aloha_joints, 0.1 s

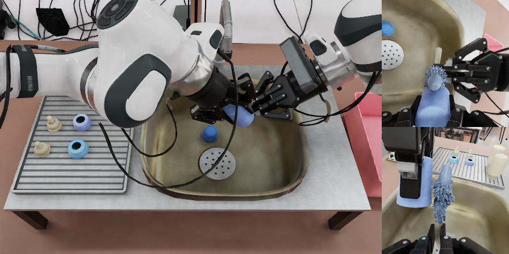R joints 20 3 6 -126 66 123 -124, 444 -121 284, -14 79 -60, 96 26 12, 12. L joints -32 13 -25 -110 -18 152 -53, 400 -90 333, 14 -57 -81, 17 -79 59, 44. Camera -1 7 873, 56 1 -83, 2 -100 0
[-0.557, 0.219, -0.440, -1.911, -0.320, 2.661, -0.925, 0.49, 0.342, 0.051, 0.112, -2.197, 1.160, 2.143, -2.173, 0.14]

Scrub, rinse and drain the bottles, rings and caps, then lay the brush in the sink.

[-0.557, 0.219, -0.440, -1.911, -0.320, 2.661, -0.925, 0.04, 0.332, 0.070, 0.103, -2.202, 1.148, 2.110, -2.211, 0.00]
